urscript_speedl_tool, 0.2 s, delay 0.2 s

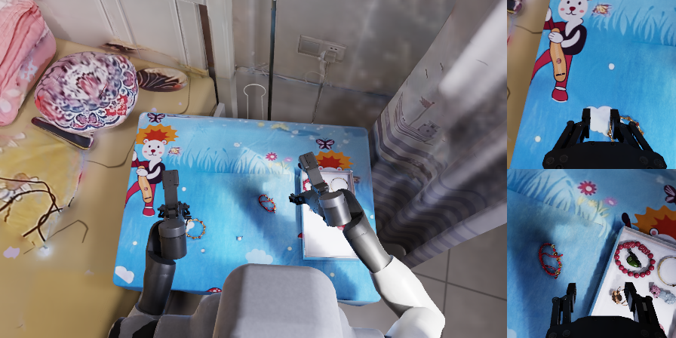R 163 1110 436, -16 85 51, 93 -3 36, 60. L -225 1093 389, -18 78 60, 98 13 13, 24. Camera 1410, 1 91 42, 100 -1 0

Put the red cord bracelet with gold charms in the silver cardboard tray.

speedl(in_tool([0.016, -0.102, 0.072, 0.14, -0.33, -0.22]), a=5) # right
rq_move(45) # right
speedl(in_tool([0.006, -0.005, -0.002, 0.00, 0.01, 0.01]), a=5) # left
rq_move(170) # left
